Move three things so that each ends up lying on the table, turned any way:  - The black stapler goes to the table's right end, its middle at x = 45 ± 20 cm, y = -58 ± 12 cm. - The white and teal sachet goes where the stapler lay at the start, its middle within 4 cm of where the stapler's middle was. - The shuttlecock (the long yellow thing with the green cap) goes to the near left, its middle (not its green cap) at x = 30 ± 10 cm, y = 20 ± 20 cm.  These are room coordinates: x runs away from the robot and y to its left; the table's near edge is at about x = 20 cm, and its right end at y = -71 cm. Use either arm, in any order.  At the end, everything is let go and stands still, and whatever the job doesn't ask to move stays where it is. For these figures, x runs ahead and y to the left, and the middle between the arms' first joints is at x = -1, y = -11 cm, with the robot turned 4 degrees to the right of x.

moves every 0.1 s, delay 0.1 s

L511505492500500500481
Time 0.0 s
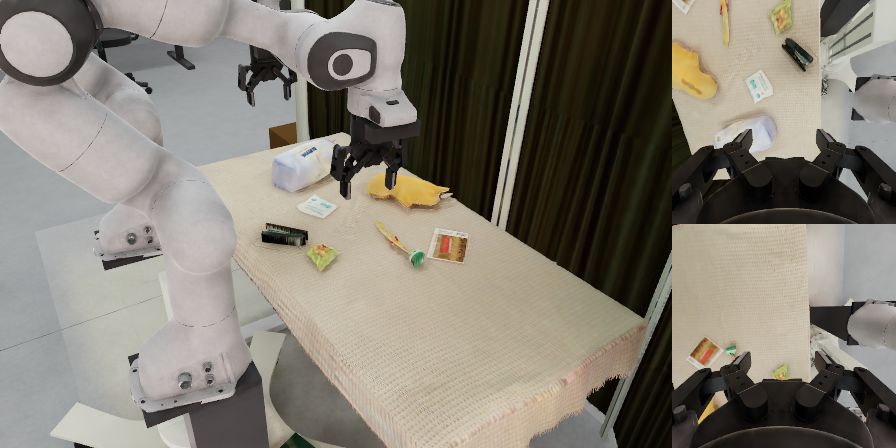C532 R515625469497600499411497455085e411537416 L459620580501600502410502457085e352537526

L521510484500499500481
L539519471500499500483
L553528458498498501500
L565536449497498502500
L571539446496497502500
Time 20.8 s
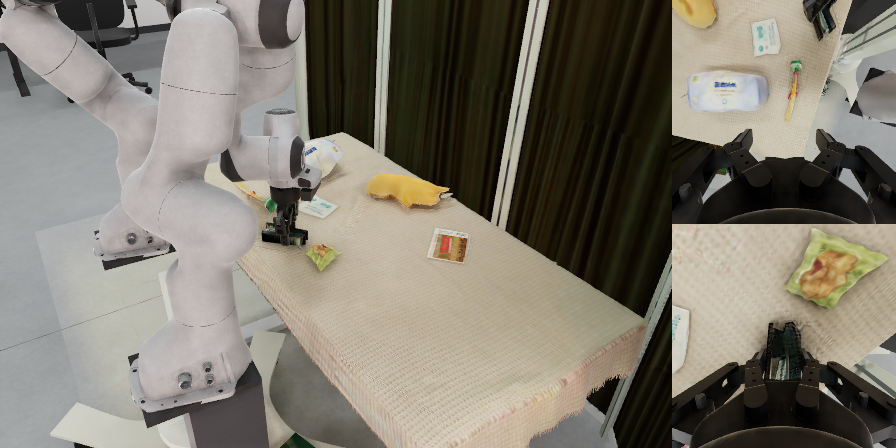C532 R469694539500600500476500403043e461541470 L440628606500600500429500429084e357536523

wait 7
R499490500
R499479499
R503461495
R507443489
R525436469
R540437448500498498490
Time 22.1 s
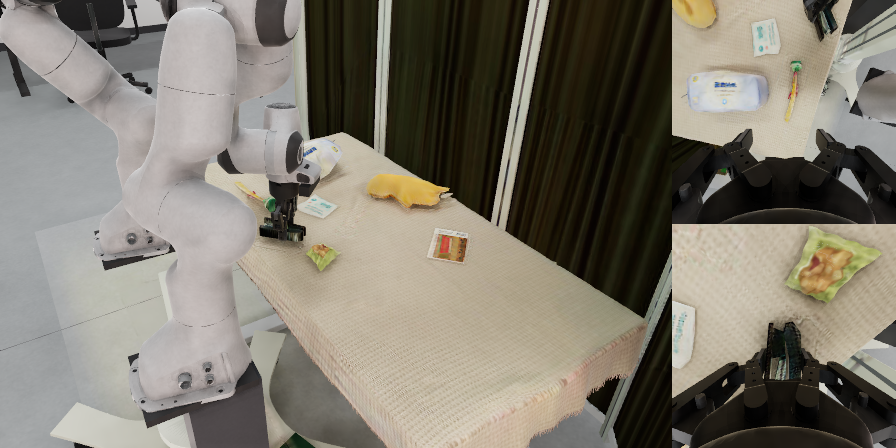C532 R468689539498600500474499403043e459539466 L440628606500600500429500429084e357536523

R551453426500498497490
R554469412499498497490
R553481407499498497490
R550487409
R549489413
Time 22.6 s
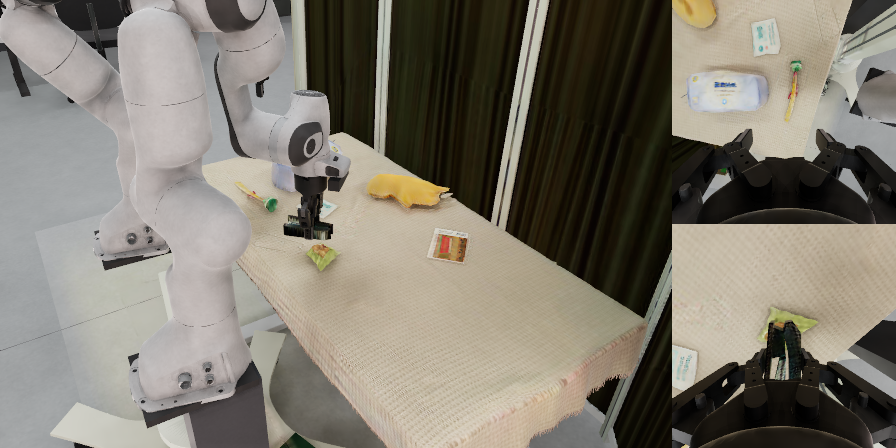C532 R487678518500600498475498403043e450532449 L440628606500600500429500429084e357536523

R548488418
R548488420
R548488421503499499490
R548488422503499499490
R547488422502498498490
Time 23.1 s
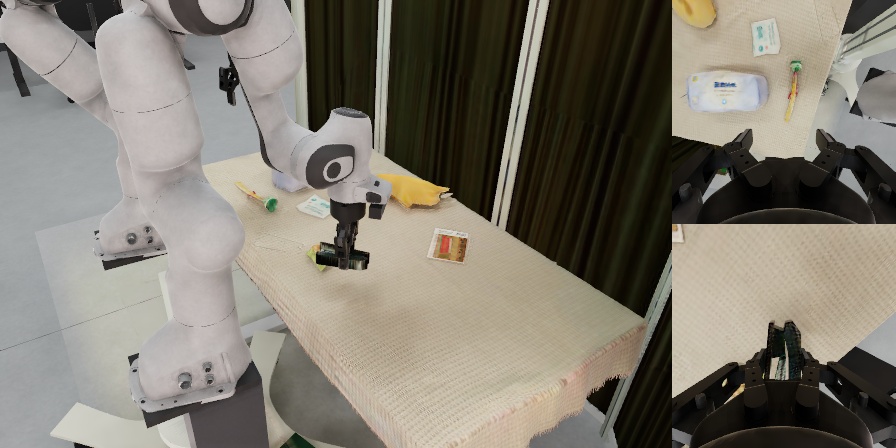C532 R510678486498600498474498403043e449530440 L440628606500600500429500429084e357536523

R547489423502497498490
R546489425502497498490
R547490427501497498490
R550491428501497498490
R547504436501497499490
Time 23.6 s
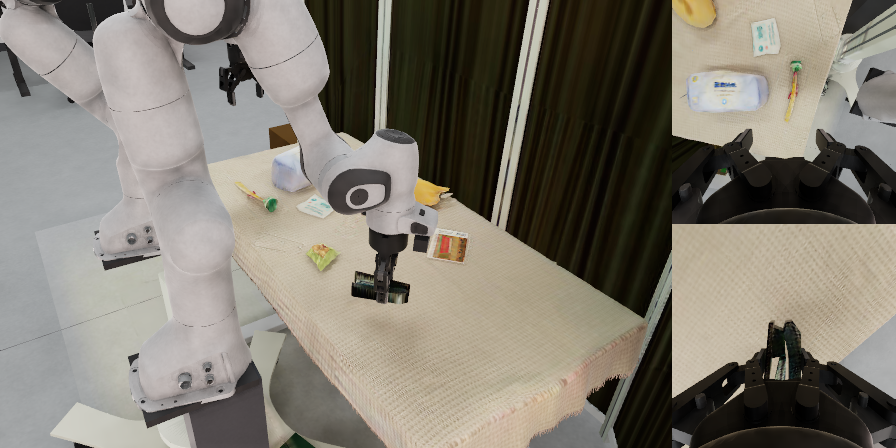C532 R526677460500600499473499404043e453530435 L440628606500600500429500429084e357536523

R544519442500496500490
R531535461500496501490
R521547477500497501490
R511544493
R505537500
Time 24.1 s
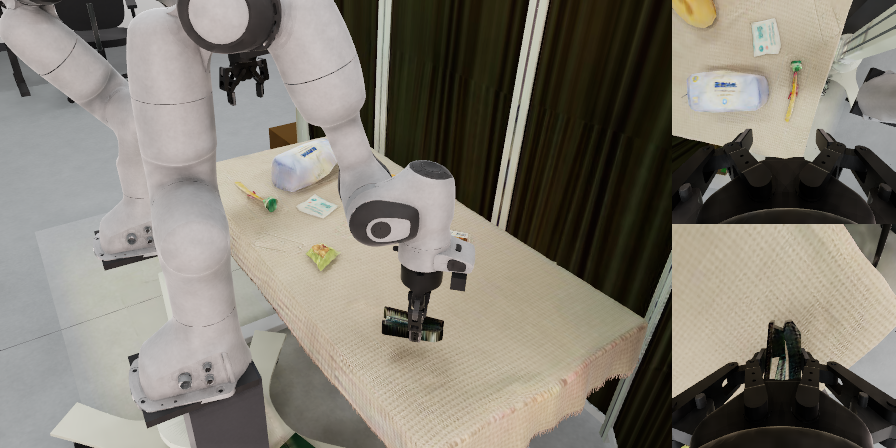C532 R539687441501600498474498403043e467534436 L440628606500600500429500429084e357536523

R504522504
R504509505503498500490
R504500504503498499490
R504496503503498499490
R502497503503499499532
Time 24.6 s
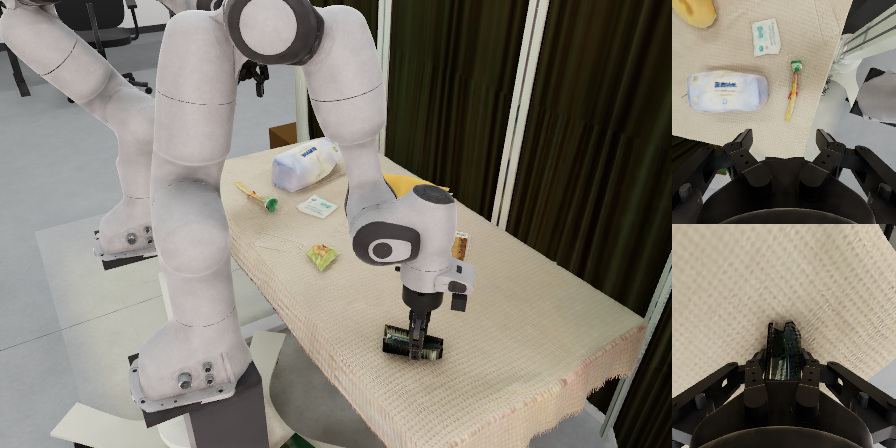C532 R540694441500600497475497403043e477538440 L440628606500600500429500429084e357536523

R502497502503499499532
R502497502503499499532
R501496502503498500524
R501496502503498500513
R500497501
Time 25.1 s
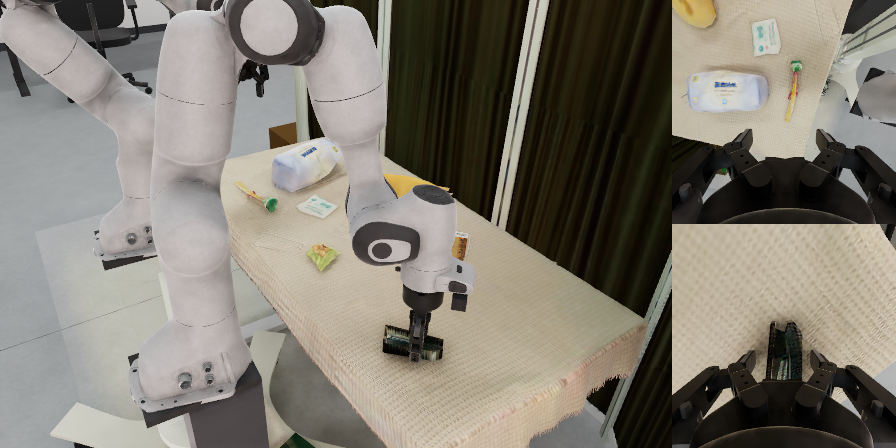C532 R540694442500600498475498403074e477538440 L440628606500600500429500429084e357536523

R500497501
R499497501
R499497501
R499497501
R499497501
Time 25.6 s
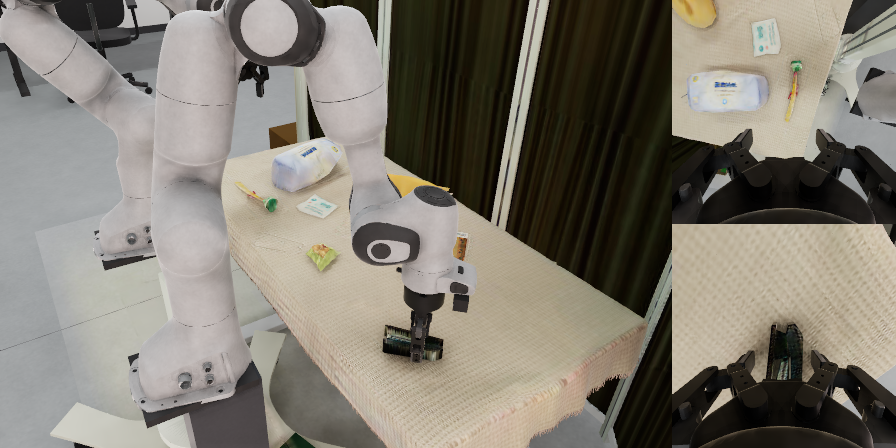C532 R540694442500600499477499403075e477538439 L440628606500600500429500429084e357536523

R499497501
R498497501
R498497501
R498497500
R498498500
R498499500
R498500500
R498500500
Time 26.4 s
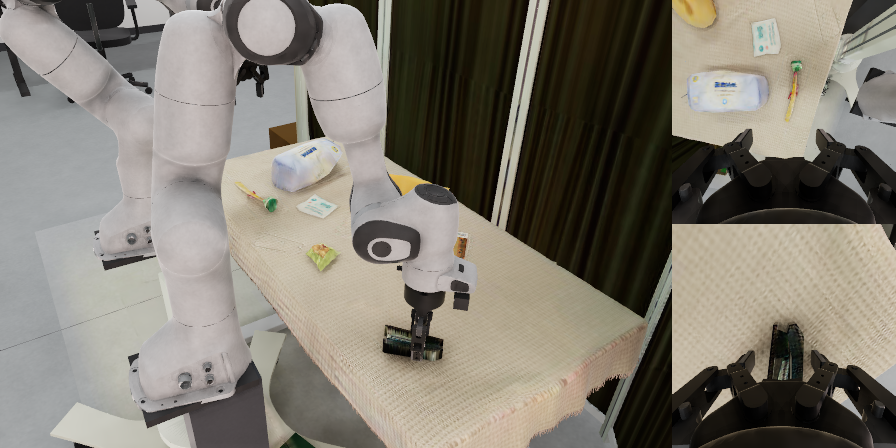C532 R540693442500600500477500403075e477538439 L440628606500600500429500429084e357536523

R498501499
R498501499
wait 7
R501485500
R501470500
R497449510
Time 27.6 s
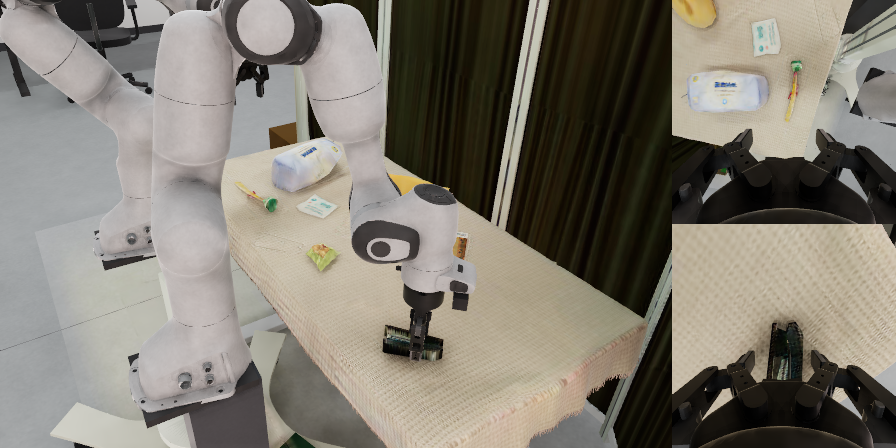C532 R540693442500600500477500403075e475537438 L440628606500600500429500429084e357536523

R492432520
R482439545
R473452564
R466474578498495499500
R463491583497488499500
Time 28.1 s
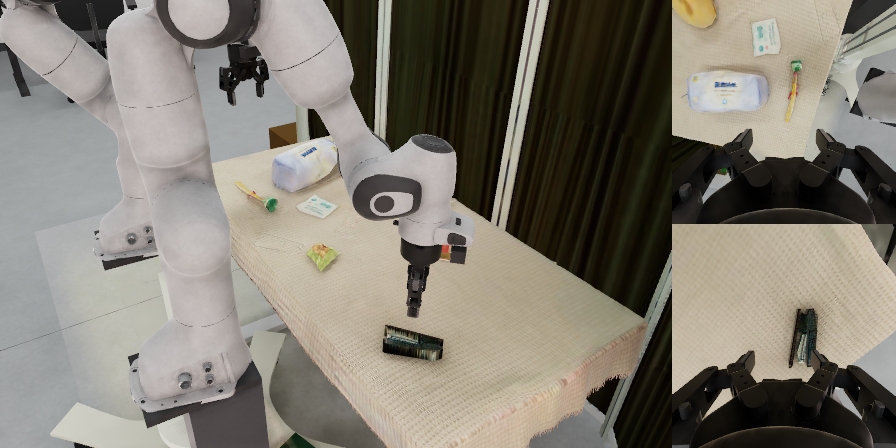C532 R536672458500600503479503402075e456531435 L440628606500600500429500429084e357536523

R465501583497483500460
R468505581497481500460
R472504581497480500460
R475504583498480500460
R478505587498480500460
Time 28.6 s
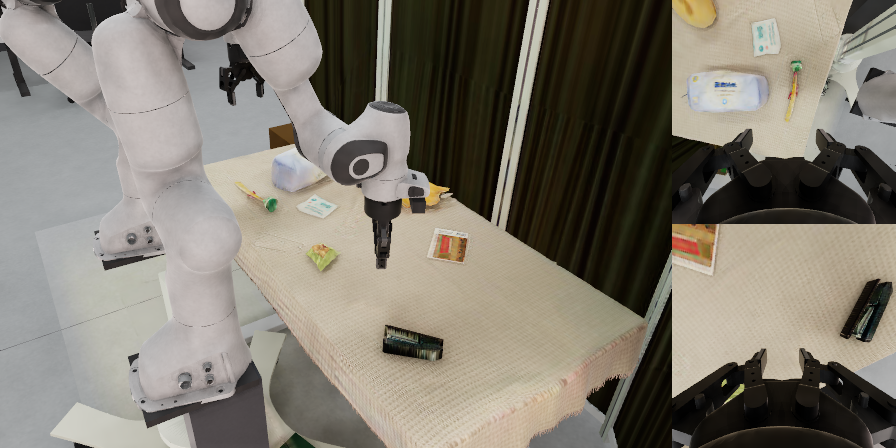C532 R521671489501600502506501400032e450530439 L440628606500600500429500429084e357536523

R479507590498481501469
R479510592497481502482
R478512593497480502500
R479513594497480502500
R479513593497480501500
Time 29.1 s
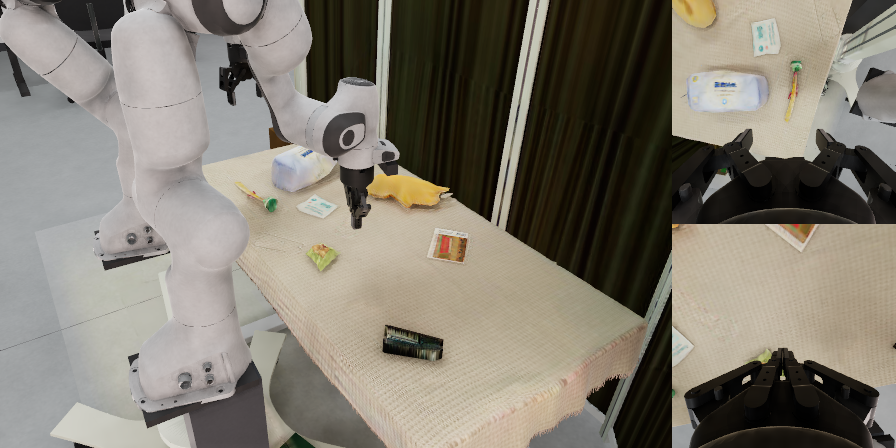C532 R509669521501600503535502406002e454532448 L440628606500600500429500429084e357536523

R480513593497479500500
R481513593497479500499
R481513594496479500499
R481514595496479500499
R481516595497479500499
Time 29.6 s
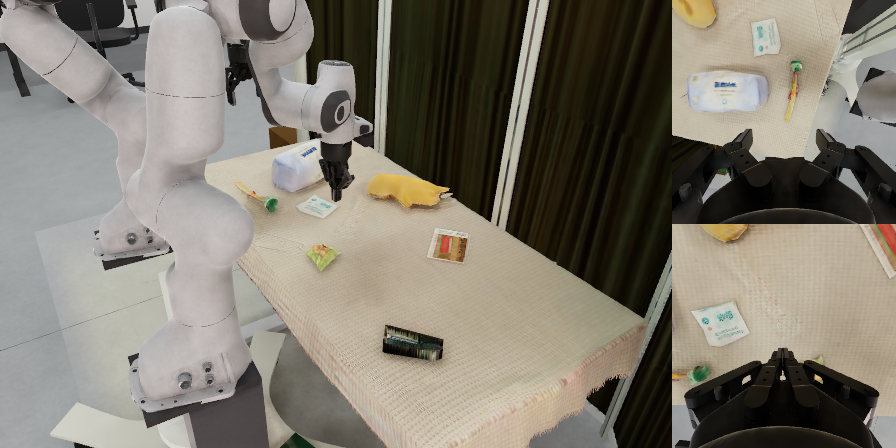C532 R497669553500600502560501420002e461538463 L440628606500600500429500429084e357536523

R481519596497478500499
R486535583498478499499
R491549572498477499499
R500557548498482499499
R506559529497487499499
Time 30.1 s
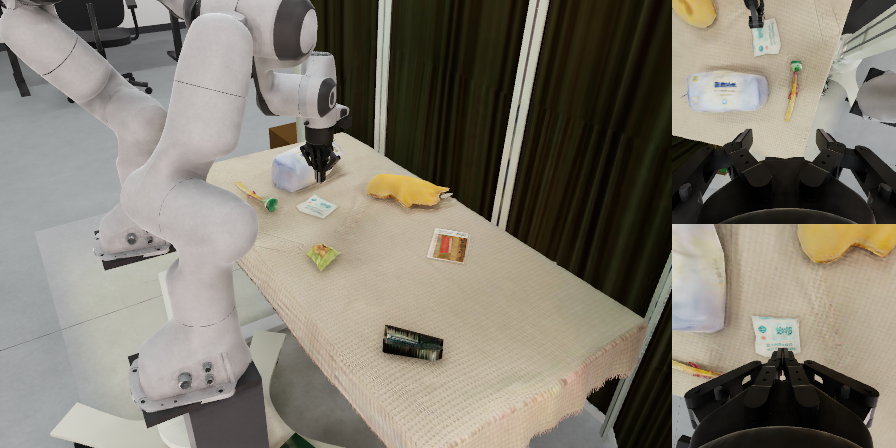C532 R487676580500600502580501440002e467549479 L440628606500600500429500429084e357536523

R511544516498493499499
R513528512499496498499
R513514510500498498499
R512507510501499497499
R511506508500499497499
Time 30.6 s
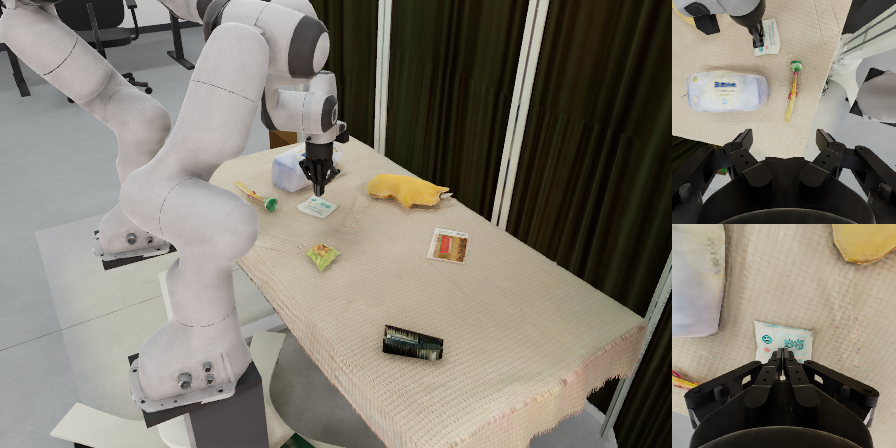C532 R488685582498600500583502445002e471557486 L440628606500600500429500429084e357536523

R510508506
R509509505
R506509504
R503508503
R501505502
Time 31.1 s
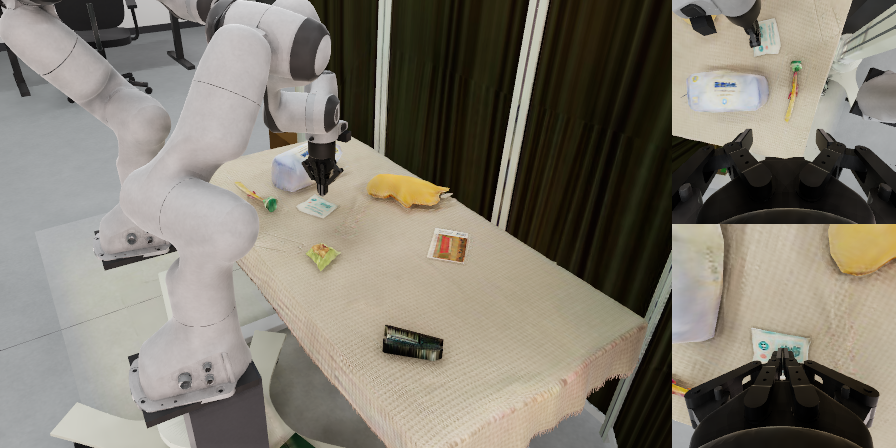C532 R490686584500600500585500447002e471558487 L440628606500600500429500429084e357536523

hold
R499498500
R499496499
R498496499
R498497498
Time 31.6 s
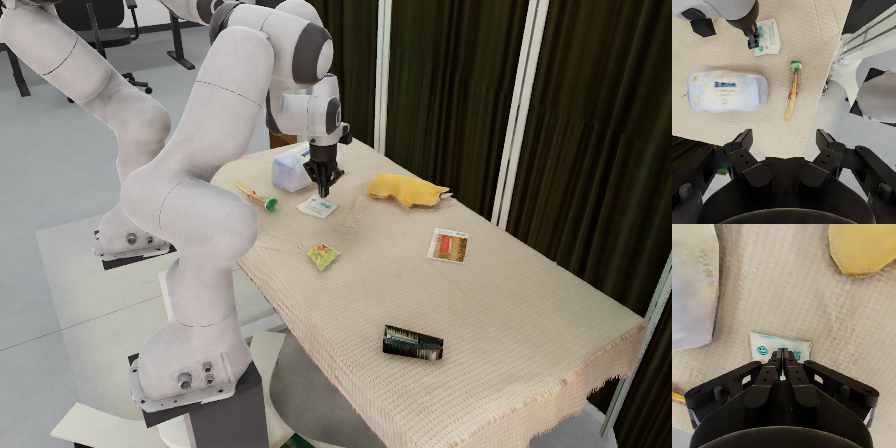C532 R491687584500600500584500445002e472560488 L440628606500600500429500429084e357536523

R498497498
R498497498
R498497497
R498497497
R499497498
R500497498
R500498498
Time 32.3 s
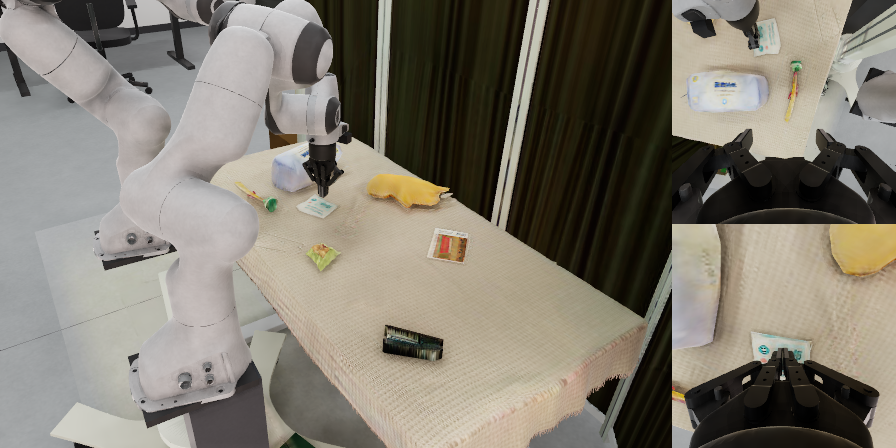C532 R490687584500600500584499445002e472559487 L440628606500600500429500429084e357536523

R500499498
R499500498
R499501498
R499501498
R497503499
R496505500
R496505501
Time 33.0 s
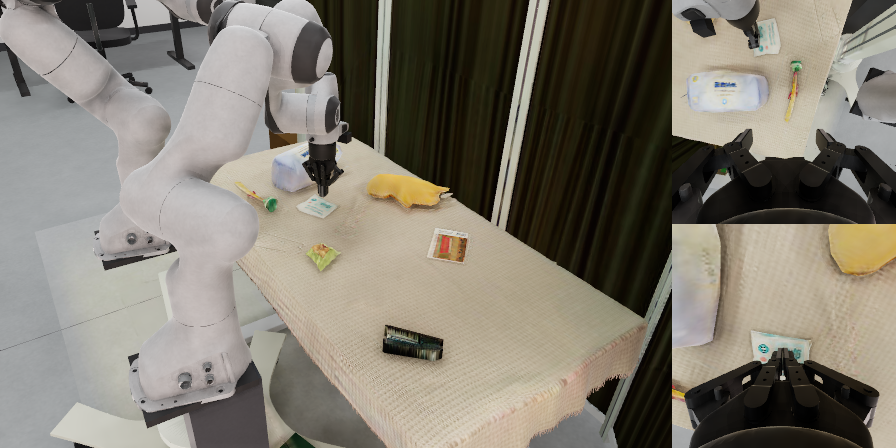C532 R490687584500600499584499445002e472559487 L440628606500600500429500429084e357536523

R495507502
R495508504
R496509504
R497511505
R498513506
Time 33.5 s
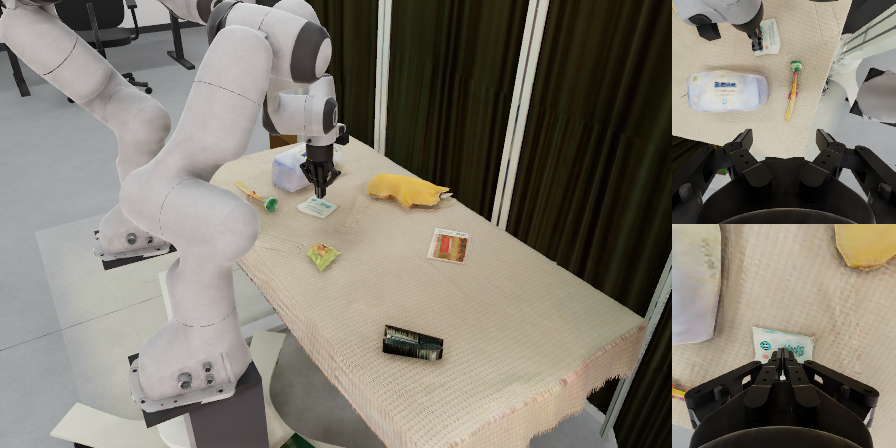C532 R488688583501600498584499445002e471559488 L440628606500600500429500429084e357536523

R499513507
R500515507
R501517508
R501518508
R502518508
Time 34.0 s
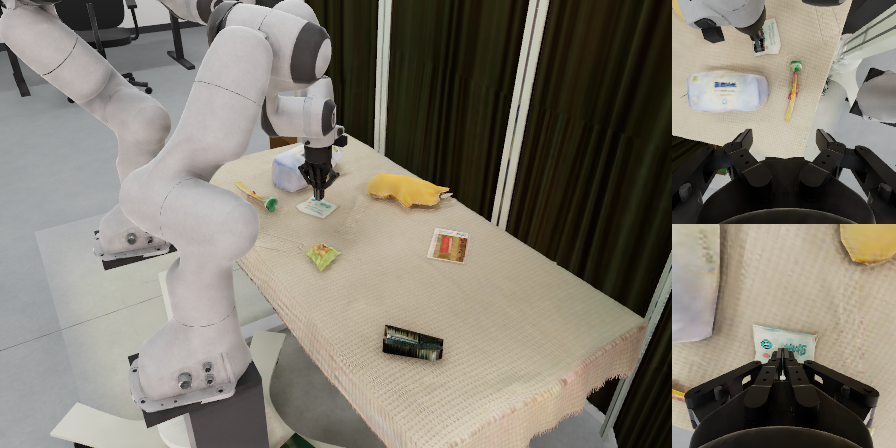C532 R487689583500600498584498445002e471560488 L440628606500600500429500429084e357536523

R502518508
R503517509
R503516509
R503516509
R503516509
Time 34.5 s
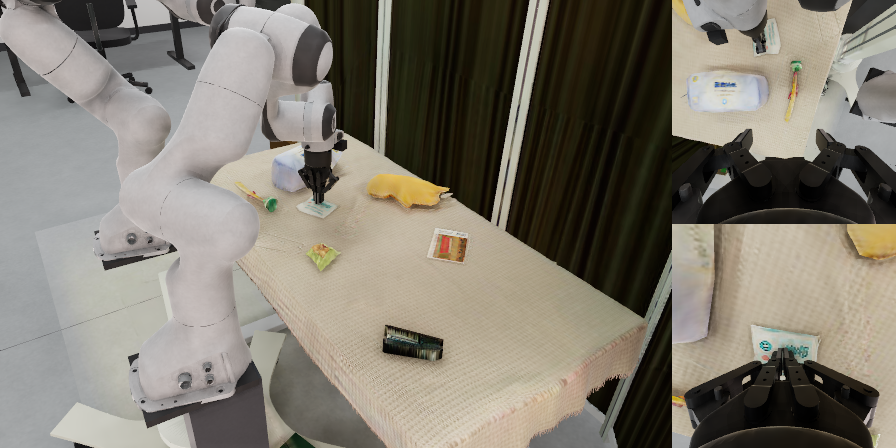C532 R487692582500600498584498445002e472561489 L440628606500600500429500429084e357536523

R500500500500500500499
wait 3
R500501500501500500499
R500503500503500500499
R499504499
R499505497
R498506494
R496507491
R495508487
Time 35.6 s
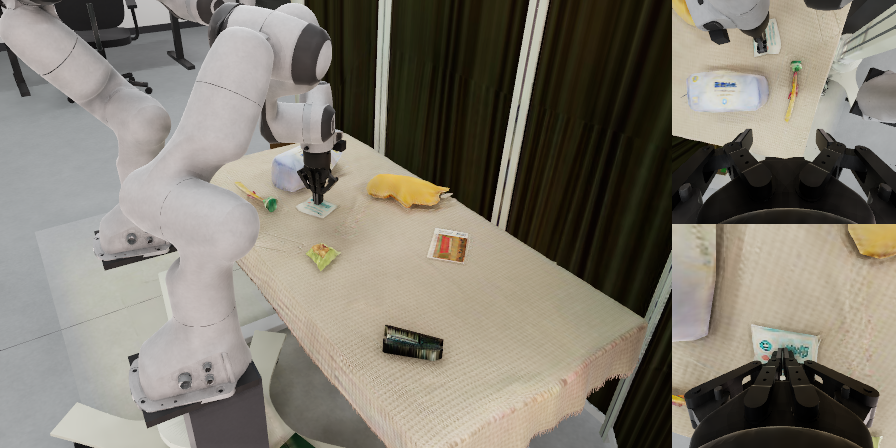C532 R486692582501600499584499446002e471560488 L440628606500600500429500429084e357536523

R493509483
R492509480
R492510478
R492510477
R492510476
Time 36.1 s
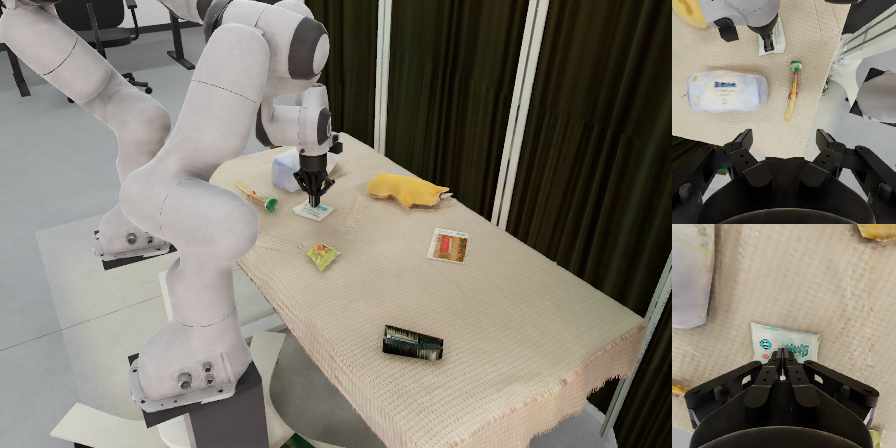C532 R484692577501600500584499446002e470557486 L440628606500600500429500429084e357536523

R492511476
R492512476
R492512476
R492514476
R492514475
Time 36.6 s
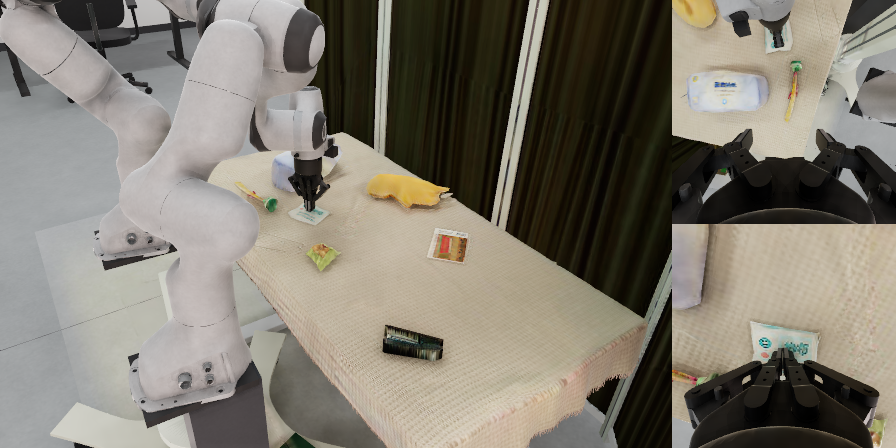C532 R481692571501600501584500446002e468553483 L440628606500600500429500429084e357536523

R492515475
R491512474
R491511473
R491511473
R491512473
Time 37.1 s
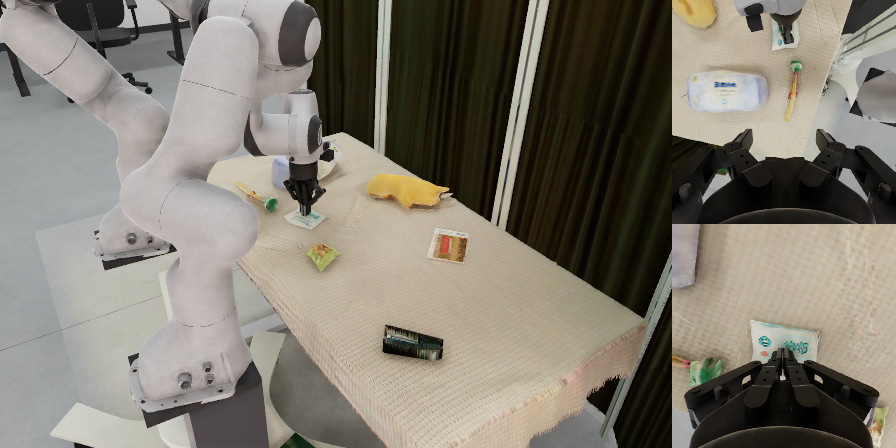C532 R478692565501600501584499446002e467550480 L440628606500600500429500429084e357536523

R490512474
R490512475
R490511475
R490511475
R489511475
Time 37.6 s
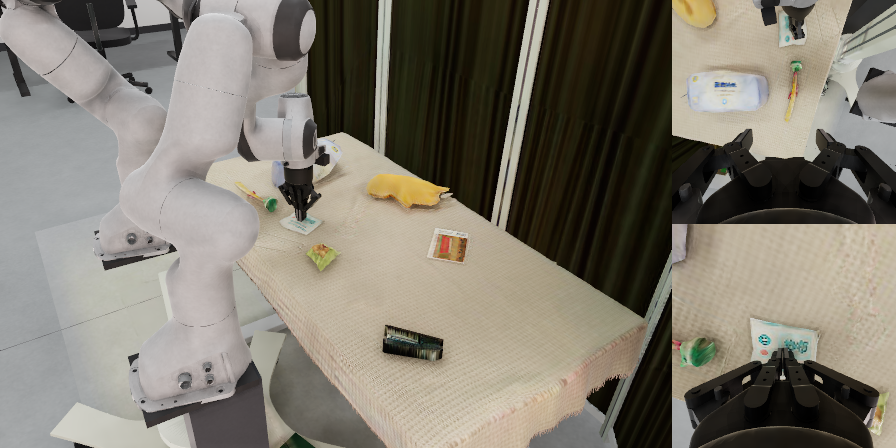C532 R476692559502600501584499446002e465548478 L440628606500600500429500429084e357536523

R489513475
R489514475
R488513475
R488514474
R488513473
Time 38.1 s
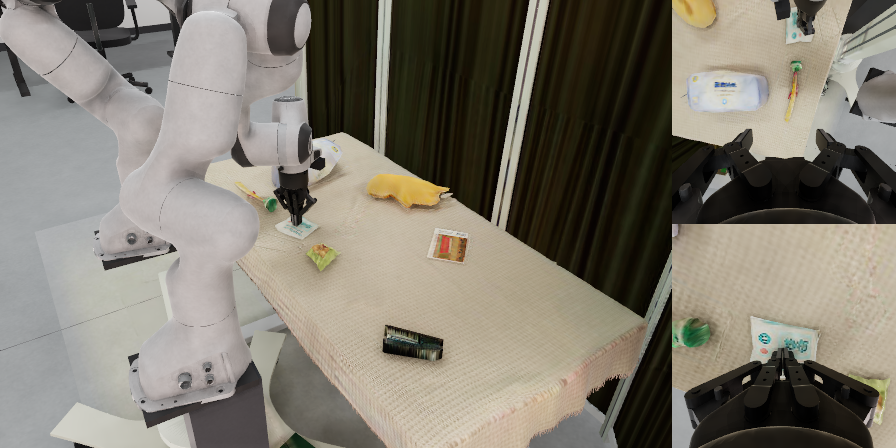C532 R473692553502600501584499445002e463545475 L440628606500600500429500429084e357536523

R487513473
R487513473
R486513473
R486511473
R486512473
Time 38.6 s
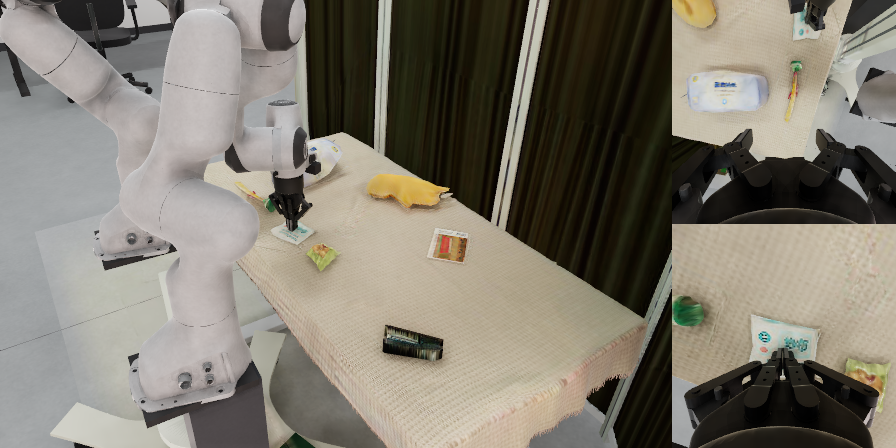C532 R470692547502600502584499445002e461543472 L440628606500600500429500429084e357536523

R486513474
R488513478
R489515480
R489515482498500502499
R489515482498500502499
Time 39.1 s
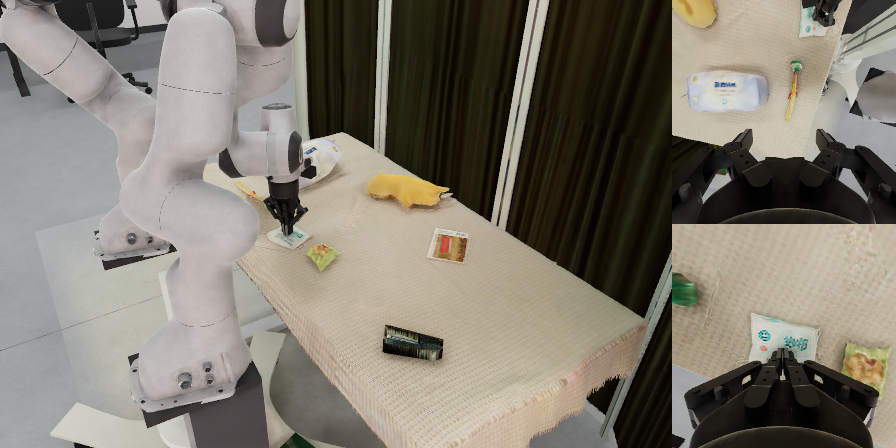C532 R468692542502600502584499445002e459541470 L440628606500600500429500429084e357536523

R490515483498500502499
R489514481498500503499
R489515480497500503499
R489515481497500503499
R490515484497500503499
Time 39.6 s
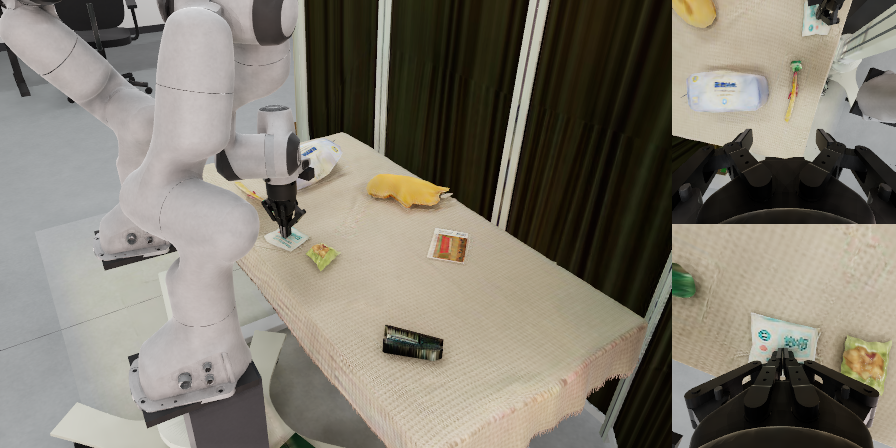C532 R467692540503600502584499446002e459540469 L440628606500600500429500429084e357536523

R491514486498500503499
R491514487498500503499
R492514488498500503499
R500500500500500500499
hold
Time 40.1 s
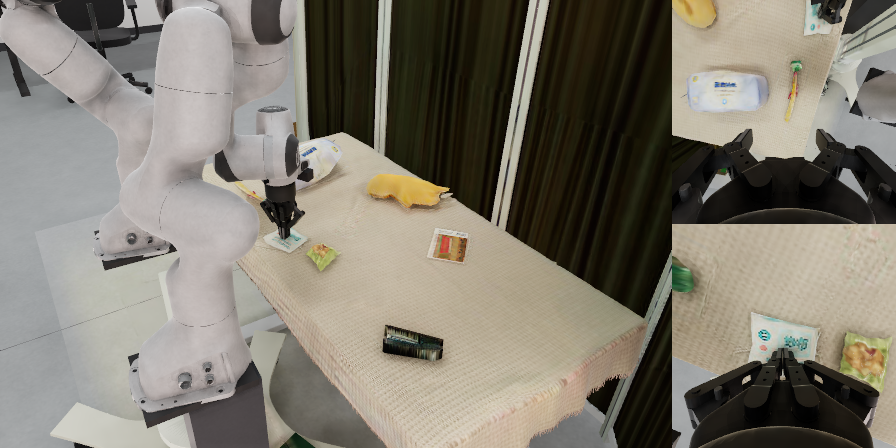C532 R467692538503600502584499446002e458540468 L440628606500600500429500429084e357536523

hold
hold
hold
hold
hold
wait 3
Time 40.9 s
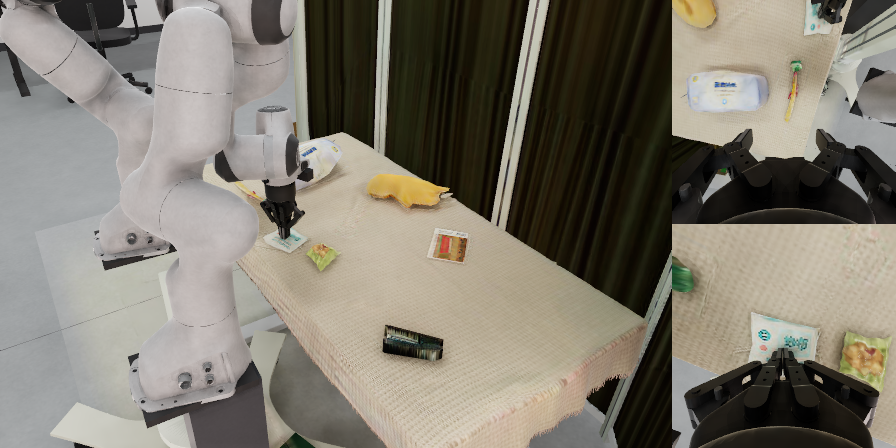C532 R467692538503600502584499446002e459540468 L440628606500600500429500429084e357536523

hold
R500488500
R500475500
R503454500500500500540
R506436500501499500540
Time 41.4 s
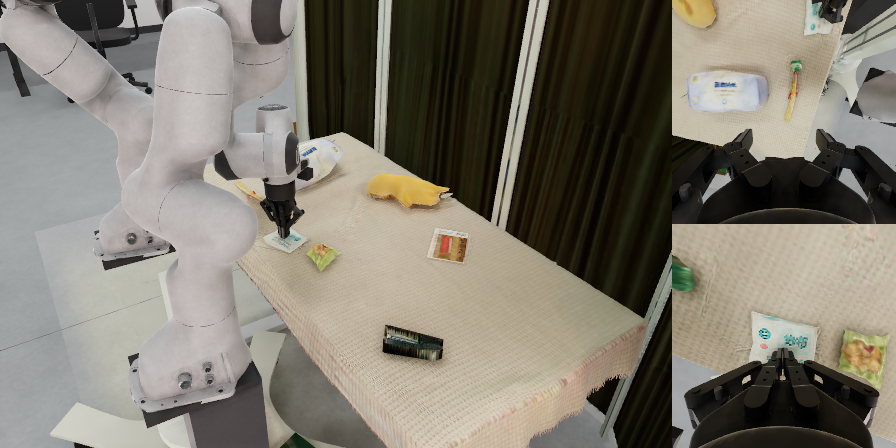C532 R466689538502600501583499444002e456538464 L440628606500600500429500429084e357536523

R512427499502498499540
R515425497502498499540
R513438495502498499540
R510451495502498500540
R504471497502498501536
